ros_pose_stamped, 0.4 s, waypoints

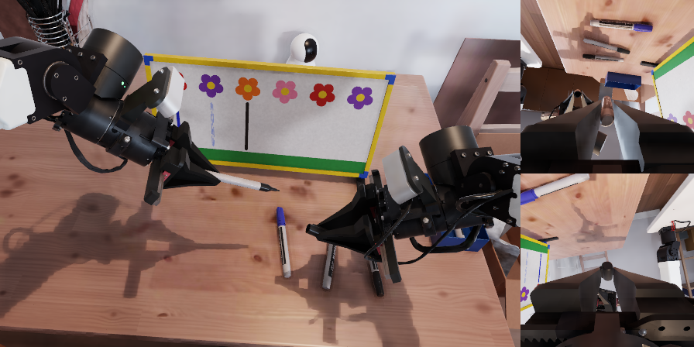R 264 -95 165, -1 89 -47, -98 8 16, 15. L 313 62 210, 4 -77 -64, 99 12 -9, 12. Camera 2 -11 586, 65 1 -76, 5 -100 3
right_pose: {position: {x: 0.2643, y: -0.0954, z: 0.1651}, orientation: {x: -0.549, y: 0.657, z: 0.399, w: 0.329}}
right_gripper: {position: 0.0146}
left_pose: {position: {x: 0.3127, y: 0.0622, z: 0.2096}, orientation: {x: 0.585, y: 0.692, z: -0.309, w: 0.289}}
left_gripper: {position: 0.0118}

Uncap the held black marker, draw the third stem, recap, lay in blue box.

right_pose: {position: {x: 0.2650, y: -0.0923, z: 0.1656}, orientation: {x: -0.546, y: 0.660, z: 0.400, w: 0.327}}
right_gripper: {position: 0.0000}
left_pose: {position: {x: 0.2896, y: 0.0558, z: 0.2113}, orientation: {x: 0.630, y: 0.658, z: -0.338, w: 0.236}}
left_gripper: {position: 0.0000}
